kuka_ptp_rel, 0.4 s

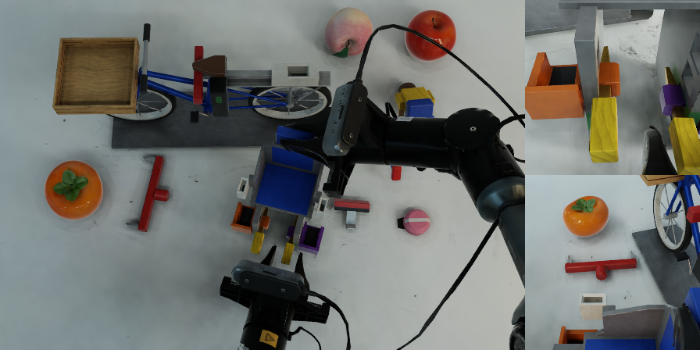R joints 9 113 -81 76 58 -111, 422 -40 180, 21 87 -45, 97 -24 0, 14. L joints -69 119 -51 -72 -53 27, 294 -35 47, 86 -21 -46, -23 -97 0, 30. Camera 96 -8 934, 34 1 -94, 2 -100 0

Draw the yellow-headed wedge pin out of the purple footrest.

R: GRIP(0.0)
L: PTP_REL {A1 -0.08, A2 -0.01, A3 0.11, A4 -0.02, A5 -0.08, A6 -0.09}
L: GRIP(29.7)
